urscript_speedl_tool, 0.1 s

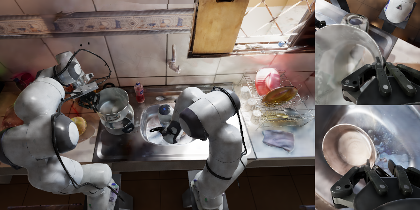R 57 1161 512, 11 99 9, -72 14 -68, 49. L -376 884 519, 27 87 -41, -86 3 -51, 8. Camera 1152, -2 85 53, 100 2 0

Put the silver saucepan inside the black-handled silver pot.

speedl(in_tool([0.000, 0.000, 0.000, 0.01, 0.01, 0.02]), a=5) # right
rq_move(112) # right
speedl(in_tool([0.000, 0.000, 0.000, 0.00, 0.00, 0.00]), a=5) # left
rq_move(255) # left
